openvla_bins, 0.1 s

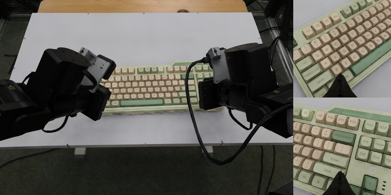R 142 -26 589, -31 -16 94, 94 -20 28, 0. L -101 -11 560, 39 -13 91, 84 45 -30, 0. Camera 589, 2 -49 -87

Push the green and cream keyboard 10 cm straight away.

131 132 126 130 121 115 1 127 132 127 129 132 135 0
